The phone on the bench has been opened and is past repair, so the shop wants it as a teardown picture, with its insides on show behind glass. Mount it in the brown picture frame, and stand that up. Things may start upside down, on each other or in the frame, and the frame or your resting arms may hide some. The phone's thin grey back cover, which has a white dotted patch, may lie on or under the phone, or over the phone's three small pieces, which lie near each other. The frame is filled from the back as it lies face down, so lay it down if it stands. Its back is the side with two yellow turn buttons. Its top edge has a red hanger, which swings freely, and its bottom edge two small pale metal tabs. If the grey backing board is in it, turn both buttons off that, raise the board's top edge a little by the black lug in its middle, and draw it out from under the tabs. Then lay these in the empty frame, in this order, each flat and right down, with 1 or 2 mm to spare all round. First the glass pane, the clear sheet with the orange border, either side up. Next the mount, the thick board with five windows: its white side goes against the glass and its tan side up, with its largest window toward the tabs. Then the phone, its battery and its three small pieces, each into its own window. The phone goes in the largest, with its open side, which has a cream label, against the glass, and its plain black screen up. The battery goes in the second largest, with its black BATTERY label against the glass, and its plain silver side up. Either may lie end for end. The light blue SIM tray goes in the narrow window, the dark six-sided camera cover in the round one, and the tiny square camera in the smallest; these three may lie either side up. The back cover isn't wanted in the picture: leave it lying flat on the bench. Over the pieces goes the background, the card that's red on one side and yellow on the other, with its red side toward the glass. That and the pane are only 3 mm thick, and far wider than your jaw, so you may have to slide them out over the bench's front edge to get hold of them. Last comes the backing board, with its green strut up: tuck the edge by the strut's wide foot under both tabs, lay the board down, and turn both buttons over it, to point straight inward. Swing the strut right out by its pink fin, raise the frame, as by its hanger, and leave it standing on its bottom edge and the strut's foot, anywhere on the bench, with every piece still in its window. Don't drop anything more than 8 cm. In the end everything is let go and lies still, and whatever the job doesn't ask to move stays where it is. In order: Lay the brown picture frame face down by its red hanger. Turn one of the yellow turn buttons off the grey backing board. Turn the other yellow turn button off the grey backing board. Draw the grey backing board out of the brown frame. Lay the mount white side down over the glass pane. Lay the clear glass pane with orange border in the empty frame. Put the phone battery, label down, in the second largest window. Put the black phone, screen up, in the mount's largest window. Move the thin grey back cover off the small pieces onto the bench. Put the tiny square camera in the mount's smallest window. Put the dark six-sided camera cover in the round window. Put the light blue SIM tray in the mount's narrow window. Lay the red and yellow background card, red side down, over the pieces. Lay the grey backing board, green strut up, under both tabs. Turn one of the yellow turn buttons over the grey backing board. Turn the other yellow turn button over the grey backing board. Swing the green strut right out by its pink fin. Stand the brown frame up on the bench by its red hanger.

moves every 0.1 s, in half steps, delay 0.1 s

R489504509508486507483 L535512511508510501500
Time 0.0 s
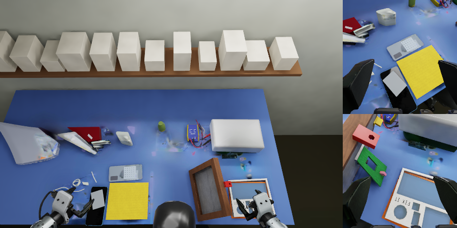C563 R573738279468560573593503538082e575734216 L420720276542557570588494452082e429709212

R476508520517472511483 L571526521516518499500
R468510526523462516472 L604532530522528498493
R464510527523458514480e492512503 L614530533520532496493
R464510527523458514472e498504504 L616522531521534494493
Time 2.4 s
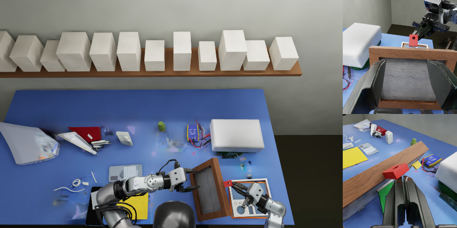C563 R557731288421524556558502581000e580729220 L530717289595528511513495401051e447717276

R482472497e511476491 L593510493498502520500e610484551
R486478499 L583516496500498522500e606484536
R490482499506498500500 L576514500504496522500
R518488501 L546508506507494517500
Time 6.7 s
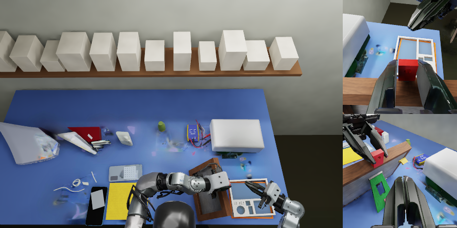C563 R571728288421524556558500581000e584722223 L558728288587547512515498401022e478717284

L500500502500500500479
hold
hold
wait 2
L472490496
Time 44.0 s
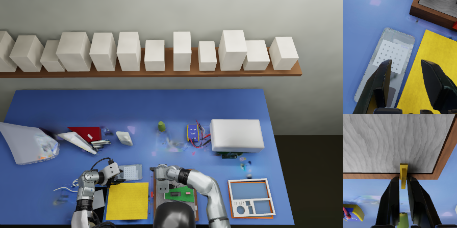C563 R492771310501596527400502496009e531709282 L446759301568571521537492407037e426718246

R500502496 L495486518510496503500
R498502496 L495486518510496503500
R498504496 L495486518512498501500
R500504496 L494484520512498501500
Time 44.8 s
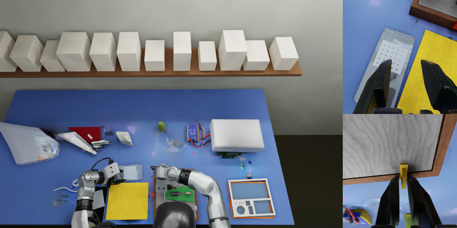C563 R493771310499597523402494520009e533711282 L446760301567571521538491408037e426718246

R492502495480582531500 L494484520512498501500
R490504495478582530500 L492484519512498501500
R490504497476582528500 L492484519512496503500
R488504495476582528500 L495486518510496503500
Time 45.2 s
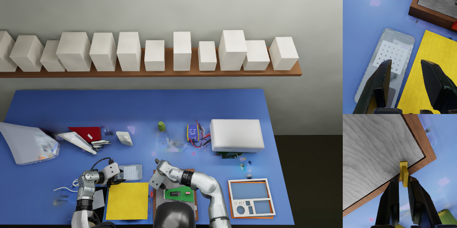C563 R492771309493599514425485564009e534714281 L446760301567571521537492408037e426718246

R488504497476582526500 L495486518510496503500
R486502497474582524500 L494484520510498501500
R490502499472582522500 L494484520512498501500
R492504497470580520500 L492484519512496501500
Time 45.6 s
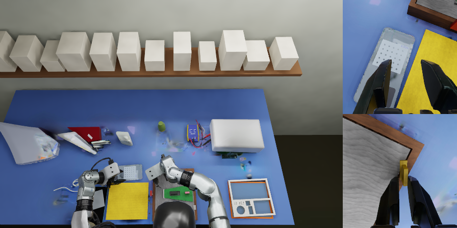C563 R491771310485599507468489594009e532717280 L446759302568571521537492407037e426718246

R490504495469580518500 L495486518510496503500
R492502495469580518500 L494484520510496503500
R494502496479552510500 L494484520510496501500
R492502493490522505500 L494484520512498501500
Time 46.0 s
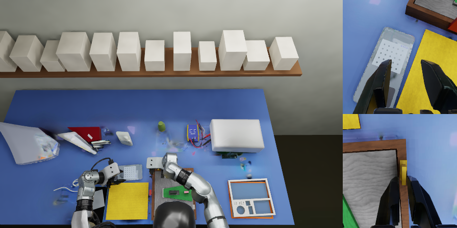C563 R490771310476597500513503599009e528717279 L446760301567571521538491408037e426718246

R493502491 L492484519512498501500
R493502491 L492484519512496503500
R493502491498498500514 L494484520510496503500
R493502491498498500512 L494484520510496501500
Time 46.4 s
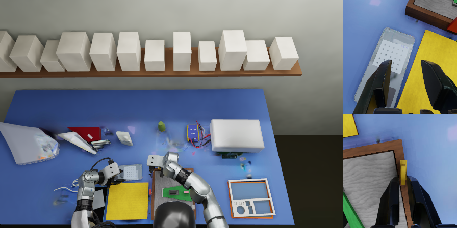C563 R490771310476597499516505599012e527717279 L446760301567571521538491408037e426718246

R492502493500496500508 L494484520512498501500
R492502493 L495486518512498501500
R492502493 L495486518512498501500
R492500493 L495486518510496501500
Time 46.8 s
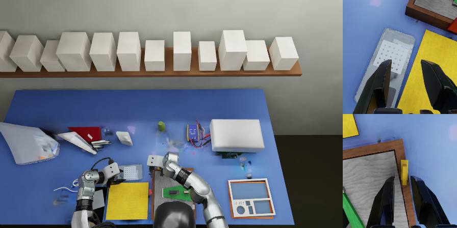C563 R490771309476597499516505599020e527717279 L446760301567571521537492407037e426718246

R492500493 L494484520510496501500
R492500495 L494484520510496501500
R498482496 L494484520510496501500
R502466496 L494484520510496501500
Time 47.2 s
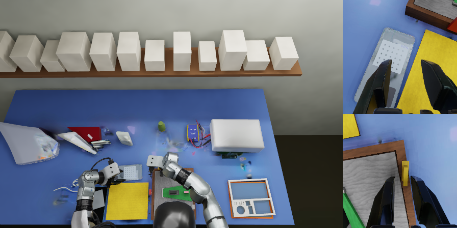C563 R490771310476597499516505599020e528717279 L446760301567571521537492408037e426718246

R502450494 L494486520510496501500
R500448494 L494486520512496501500
R499464492 L495486518512496501500
R497484492 L495484518512498501500
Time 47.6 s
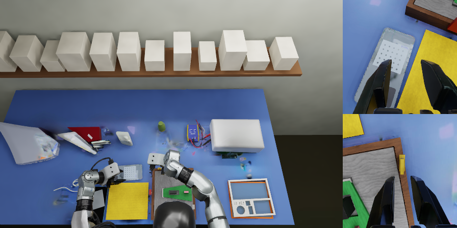C563 R491763310476597500516504599020e530714281 L446760301567571521538491408037e426718246

R494494494 L496482520512498501500
R496496498 L496482522512498501500
R496496498 L494484522510496501500
R496496498 L494484520510496501500
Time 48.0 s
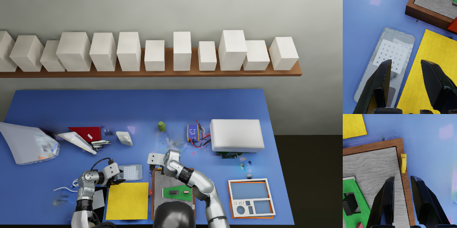C563 R491763309476597499516505599020e530714281 L446759301567571521537492407037e426718246

R496496498 L495486518510496503500
R496496498 L495486518510496503500
R496496498 L493486517510496503500
R496496498 L494484520510498501500
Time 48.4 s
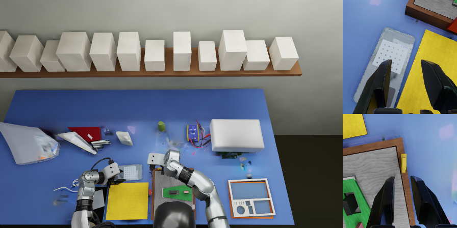C563 R491763309476597499516505599020e530714281 L446760301567571521538491408037e426718246

R496496498 L494484520512498501500
R496496498 L492486519512496501500
R496496498 L493488515510496503500
R496498500 L493486517510496503500
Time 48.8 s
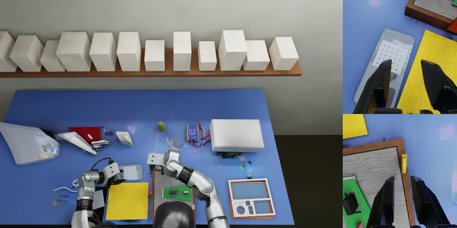C563 R491763309476597499515505599020e530713281 L446760301568571521537491408037e426718246

L492484519512496503500
L494484520512498501500
L494482520512498501500
L494482520512498501500
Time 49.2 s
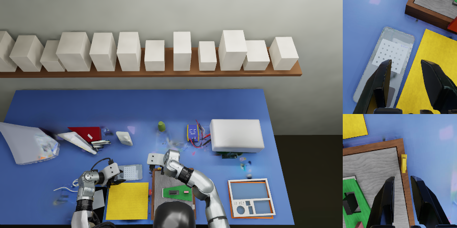C563 R491763309476597499515504599020e530713281 L446760301567571521537492408037e426718246

L494484520510496503500
L494484520510496503500
R533488485503504514509 L515466513510500505500
R570476473508508529509 L538448507512506505500
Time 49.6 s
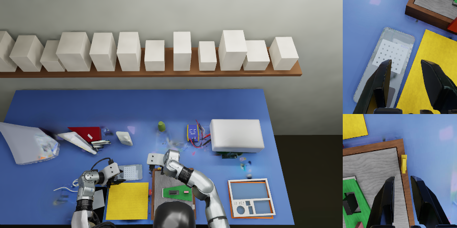C563 R492763309474597498514506599023e537716280 L446759301567572520537492408037e425717246

R603470460515510543517 L585450492513514507500
R604468448520506552513 L619466485513520507500
R610466452524508556519 L640476479513524509500
R608460456526508556513 L640482479511524511500
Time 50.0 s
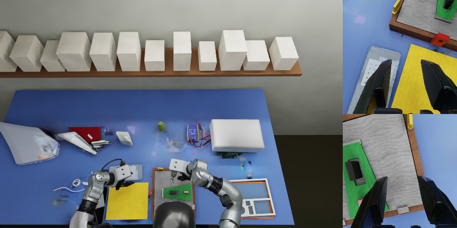C563 R514763300452587506523506597045e562725268 L464754297566574515526496404037e426713247

R609454464530508556518 L635492472509522513500
R615454469532510557513 L631502466505520512500
R621452471532510557519 L627508462503520514500
R626452474532512555513 L627508462503520516500
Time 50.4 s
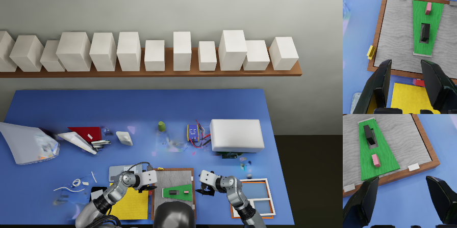C563 R533760291427565518529506595068e579732243 L489752291564576506510500401037e431719257

R589462487525508534507 L592526473503514514500
R544474497517504515500 L555542486503508514500
R510486501508500503500 L519530508505498508500
R504498496e507488492 L513506519510498501500
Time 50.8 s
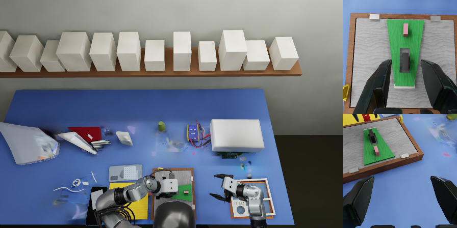C563 R544755290419552527532500595074e580732231 L502758284558581497500496400037e440726269

R502500494e507488492 L504492526512494499500
R503502492 L506488525512496497500
R502502494 L508486523510496495500
R504502494 L508486521510498495500
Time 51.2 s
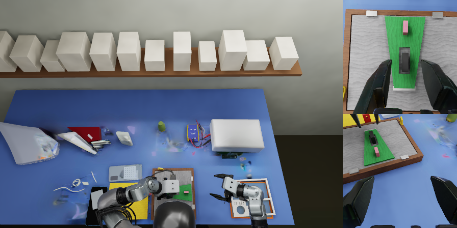C563 R544755290418551527532500595074e580732231 L502759284557582498501497400037e441726269

R504502494 L508486521510498495500
R504502494 L506486523510496495500
R504502494 L506486523510496497500
R504502494 L506486523510496497500
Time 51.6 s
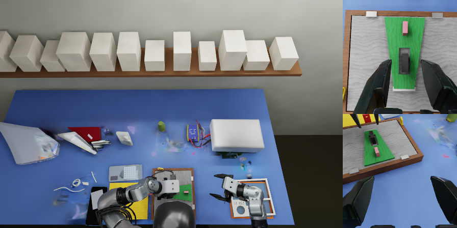C563 R544755290418551527532500595074e580732231 L502759284557582498501497400037e441726269

R504502494 L508484523510496497500
R504502494 L508484523510498495500
R502500496 L508484523512498495500
L508484525512498495500
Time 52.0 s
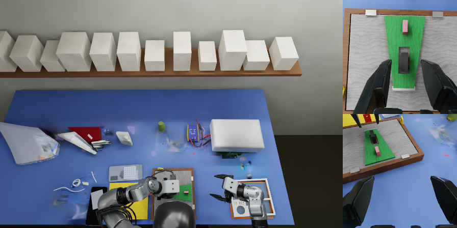C563 R544755289418551527532501595074e580731231 L502759284557582498501497400037e441726269

L508484523510496495500
L508484523510496495500
L508484523510496495500
L508486521510498495500
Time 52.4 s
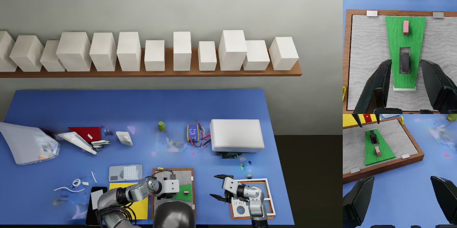C563 R544755289418551527532500595074e581731231 L502759285557582499501497400037e441726269

L508486521510498495500
L514506521510496495500
L518528521510494495500
L516536523510494495500
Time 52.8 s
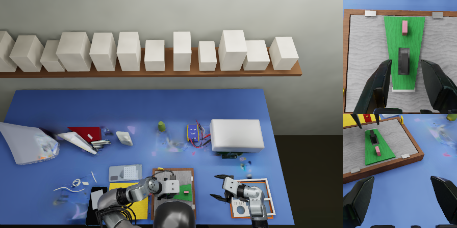C563 R544755289419551527532501595074e581731231 L503762284557582498502496400037e441728269

L514532525510496495500
L510512527512496495500
L508500527512496495500
L508488525512498495495
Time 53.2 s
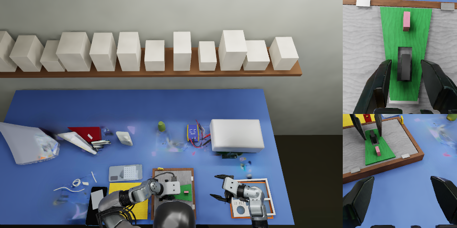C563 R544755289419551527532501595074e581731231 L504768284558581498502496400037e441730267

L508488523512498497495
L506488523510498497494
L506486525510496497494
L508486525510498497494
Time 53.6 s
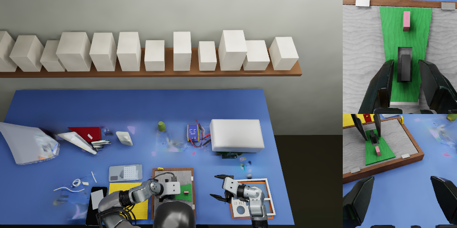C563 R544755289419551527532501595074e581731231 L504768284558581498502496400028e441730267

L506486525512496497494
L508486525512498495494
L508486523512498495494
L508484523510498495494
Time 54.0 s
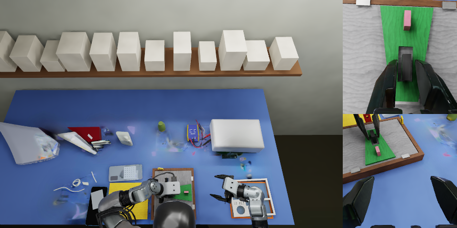C563 R544755289419551527532501595074e581731231 L504768284558581499502497400020e441730267

L506486523510496497494
L506486523510496497494
L506486523510498497495
L508484521510498495495
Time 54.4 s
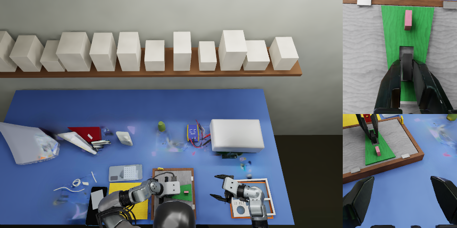C563 R544755289419551527532501595074e581731231 L503768284558582499503497400012e441730267

L510484521510498495495
L508484521510498495495
L508486523510498495495
L508484523510498495495
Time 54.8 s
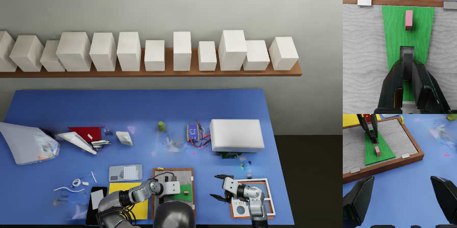C563 R544755289419551527532501595074e581731231 L503768285558582499503497400010e441730267

L508486521510498495507
L510486521510498495500
L510486521510498495500
L508486521510498495500
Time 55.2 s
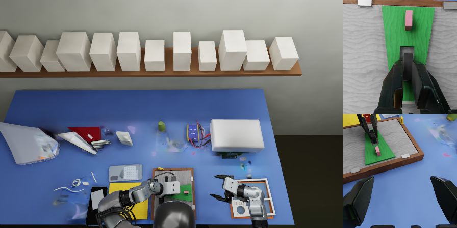C563 R544755289419551527532501595074e581731231 L503768285558582499503497400010e441730267

L508486521510498495500
L510486521510498495500
L508486521510498497500
L508486521510498497500
L508486521510498497500
L510484521510498495500
L510484521510498495500
L509486519508498495500
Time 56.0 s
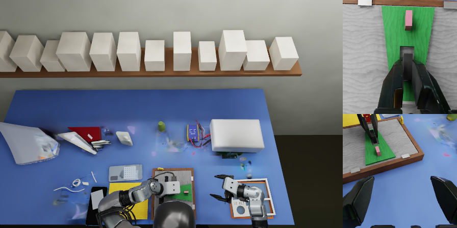C563 R544755289419551527532501595074e581731231 L503768285558582499503497400010e441730267

L509486519508498495500
L509486519508498495500
L509486519508498495500
L509486517508498495500
L507488515508500497500
L505490510506500498500
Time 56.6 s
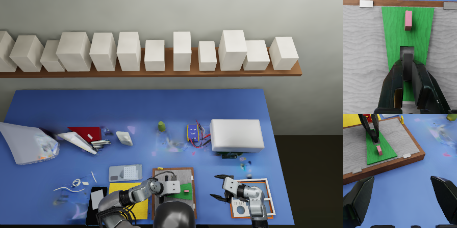C563 R544755289419551527532501595074e581731231 L504768286558581501504498400010e441730267

L505492510506500498500
L505494508
L505494508
L505494508
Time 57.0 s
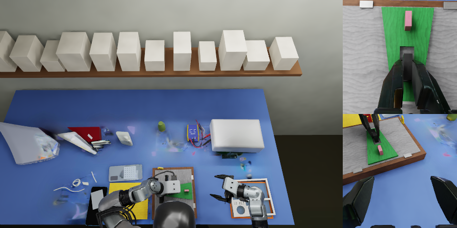C563 R544755289419551527532501595074e581731231 L504767286558581501504499400010e441730267

L505494508
L503494508
L504494506
L502496504
L502496504
L502496502
L502496502
L502496502
L502496502
L502496502
L502496502
L502496502
L502496502
L502496502
hold
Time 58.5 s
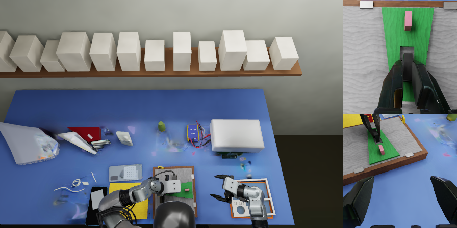C563 R544755289419551527532501595074e581731231 L504767287559581503504501400010e442730267

hold
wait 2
L500498496500500504500
L501494492499500510500
L501494488499500514500
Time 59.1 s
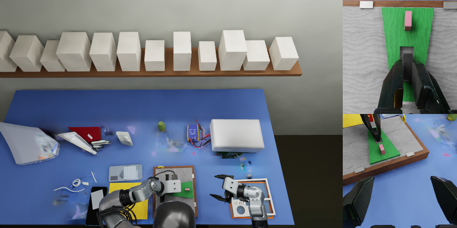C563 R544755289419551527532501595074e581731231 L505766287558582504503502400010e443730269

L499496484497500516500
L495498484495498518500
L493498483494498520500
L493502489495498514500e517488517
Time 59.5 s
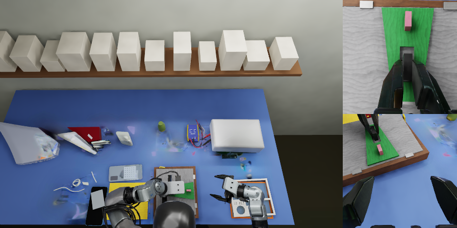C563 R544755289419551527532501595074e581731231 L506763285551586504503503400010e447730272

L490504493495498510500e501486508
L490508493494498506500
L497508490494500504500
L492508493
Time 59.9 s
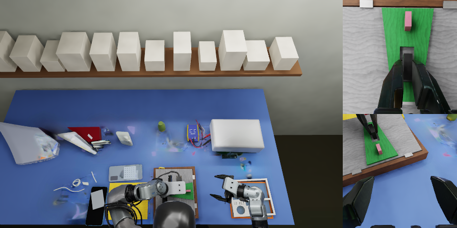C563 R544755289419551527532501595074e581731231 L505763285549587504504502400010e448728274

L490508495
L486506495
L488506495
L486506495e478476496
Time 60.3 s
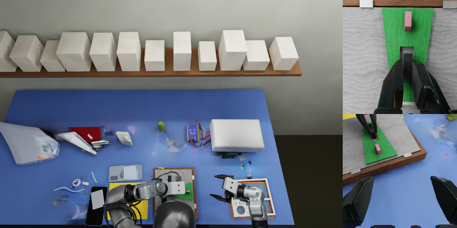C563 R544755289419551527532501595074e581731231 L504763285548588504504502400010e447727274

L488506495e478472498
L490506493
L497508488494502500500
L496508494
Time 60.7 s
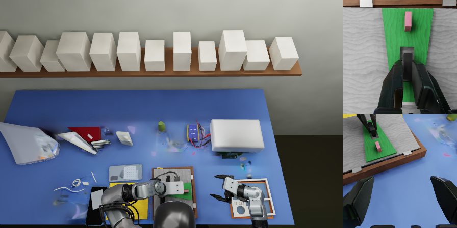C563 R544755289419551527532501595074e581731231 L504763285549587504503503400010e445724274

L492508495
L492510495496498504500
L492508495496498504500
L492508495496498504500
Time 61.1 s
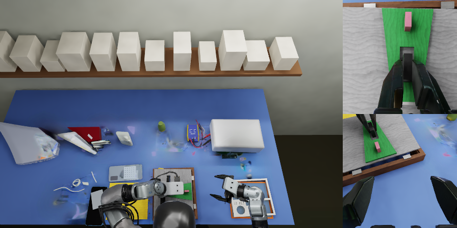C563 R544755289419551527532501595074e581731231 L504763285549587504503503400010e445724274

L492508493496498506500
L492510493494500506500
L493510491494500504500
L490510495496498504500
L490508499
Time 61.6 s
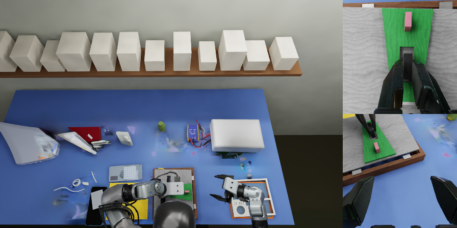C563 R544755289419551527532501595074e581731231 L504763285549587504502503400010e445724274

L490508497496498504500
L492508495496500504500
L492508495496500504500
L492510495496498506500
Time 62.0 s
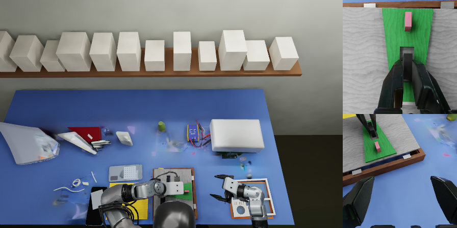C563 R544755289419551527532501595074e581731231 L504763285549587504503503400010e445724273

L492510495496498506500
L492508495496498506500
L492508495496498504500
L492508495496498504500
